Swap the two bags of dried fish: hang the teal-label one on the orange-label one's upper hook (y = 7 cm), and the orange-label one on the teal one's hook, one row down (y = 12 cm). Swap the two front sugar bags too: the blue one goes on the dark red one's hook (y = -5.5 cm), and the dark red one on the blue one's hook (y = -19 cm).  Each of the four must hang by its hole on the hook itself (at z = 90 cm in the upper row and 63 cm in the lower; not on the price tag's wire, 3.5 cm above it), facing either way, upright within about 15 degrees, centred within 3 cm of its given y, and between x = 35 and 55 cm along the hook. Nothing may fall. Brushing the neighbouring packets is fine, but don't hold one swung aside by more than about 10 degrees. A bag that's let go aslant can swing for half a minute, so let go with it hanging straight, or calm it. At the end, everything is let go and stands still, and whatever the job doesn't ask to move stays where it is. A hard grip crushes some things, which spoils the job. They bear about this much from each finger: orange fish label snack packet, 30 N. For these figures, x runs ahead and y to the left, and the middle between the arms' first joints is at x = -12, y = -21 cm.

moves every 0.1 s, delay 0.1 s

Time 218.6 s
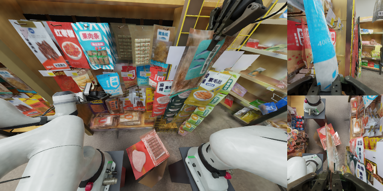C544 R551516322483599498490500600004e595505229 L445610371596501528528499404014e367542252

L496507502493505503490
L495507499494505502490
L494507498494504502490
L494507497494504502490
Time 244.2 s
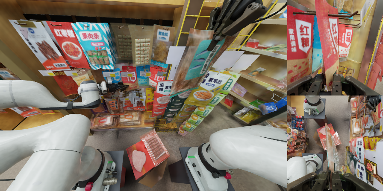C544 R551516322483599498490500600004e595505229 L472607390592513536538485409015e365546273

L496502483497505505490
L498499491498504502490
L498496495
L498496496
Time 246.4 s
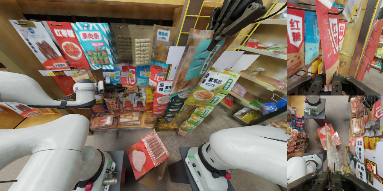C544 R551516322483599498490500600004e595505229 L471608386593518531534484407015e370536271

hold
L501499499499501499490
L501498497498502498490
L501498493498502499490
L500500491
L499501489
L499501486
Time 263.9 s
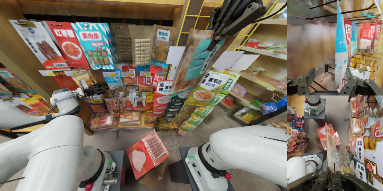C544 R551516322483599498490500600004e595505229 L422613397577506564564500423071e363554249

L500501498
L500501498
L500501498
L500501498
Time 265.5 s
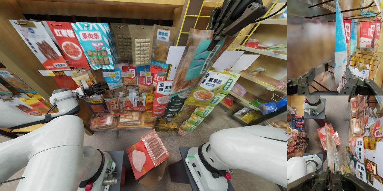C544 R551516322483599498490500600004e595505229 L422613396577508564564501423071e363552250

hold
hold
hold
hold
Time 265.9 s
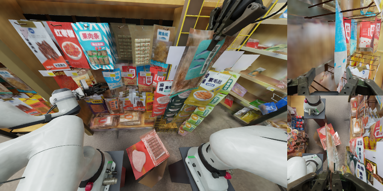C544 R551516322483599498490500600004e595505229 L422613396577508564564501423071e363552249

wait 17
L501500492
L502500484
L503500476
L505501471
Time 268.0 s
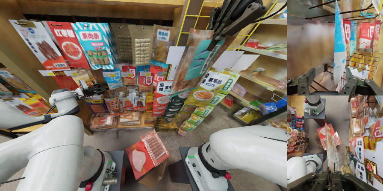C544 R551516322483599498490500600004e595505229 L422613394577507564564499423071e364552247

L515502485
L526502501
L535502516501501503500
L540503528501501503500
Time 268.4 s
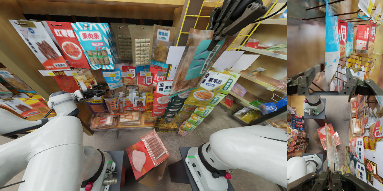C544 R551516322483599498490500600004e595505229 L426612391577507564564497423071e364552246

L537503530502503503491
L531502529502506502491
L521500526503506500473
L514500524503505500481e494516529
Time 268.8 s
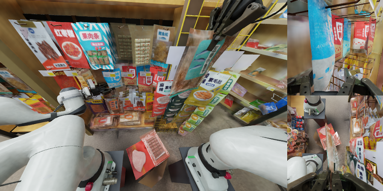C544 R551516322483599498490500600004e595505229 L437613397580509559559499419061e363552255

L510501519502504499483e495516522
L508502514502504499500
L505503510501503499460
L503503507501502499460
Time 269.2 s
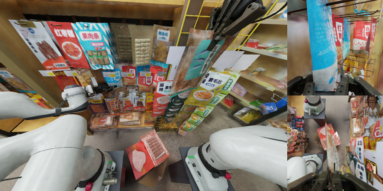C544 R551516322483599498490500600004e595505229 L439612401582509556556499417042e362553261

L501503505501502499460
L501503504501501499473
L501503504501501500481
L501503504501501500483
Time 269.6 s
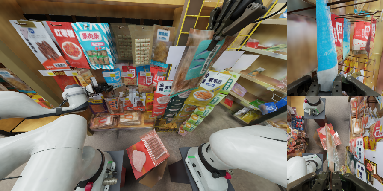C544 R551516322483599498490500600004e595505229 L439612401583509556556499417018e362553261

L501503504501501500483
L502503504501501499483
L501503503
L501503502
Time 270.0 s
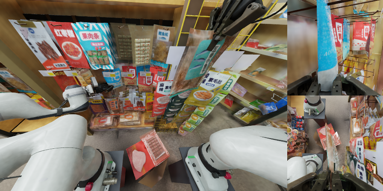C544 R551516322483599498490500600004e595505229 L440612402583507555555500416016e361556262

L500503502
L499503501
L498501500
L498499500
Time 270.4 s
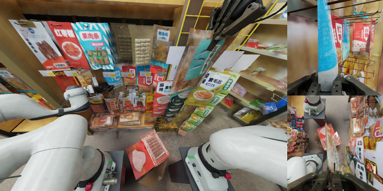C544 R551516322483599498490500600004e595505229 L440612402584506555555500416016e361557262

L498499500
L498499500
L498500500
L498499500
L498500500
L498500500
L498500500
L498500500
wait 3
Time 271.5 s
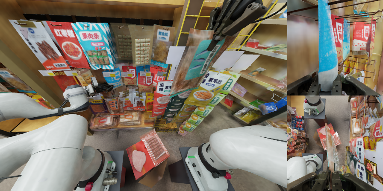C544 R551516322483599498490500600004e595505229 L439612402583508555555500416016e361556262

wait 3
L500498498500500500490
L499496498499500501490
L501496491498505500490
L503496483496511499490
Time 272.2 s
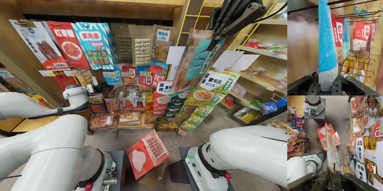C544 R551516322483599498490500600004e595505229 L439612402584509554555499416016e362554262

L505497475495515498490
L506497469496518497490
L506497465496518498490
L507498462496518498490
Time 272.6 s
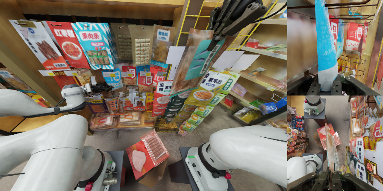C544 R551516322483599498490500600004e595505229 L440612396590509543544491411016e363549263

L508498459496517498490
L508499456496517498490e503491495
L506500465498513499490e502495494
L504501474500510499490
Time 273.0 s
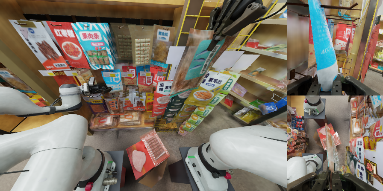C544 R551516322483599498490500600004e595505229 L442611388595509531532484407016e365545263

L503502480502507499490
L503502483503506500490
L503502484503505500490
L503502484503505500490
